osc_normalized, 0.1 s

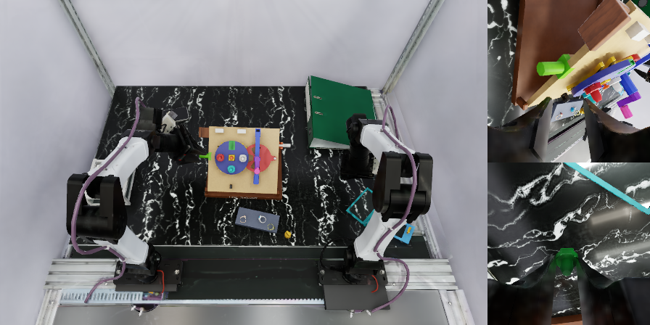R 311 -330 61, -7 -24 -97, -96 29 0, 23. L 344 164 143, 40 -60 -69, 22 -67 71, 37. Camera -178 10 968, 51 1 -86, 0 -100 -1

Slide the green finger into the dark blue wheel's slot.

[0.087, 0.033, 0.106, -0.014, -0.038, 0.082, 1.00, 0.000, 0.000, 0.000, 0.000, 0.000, 0.000, 0.13]
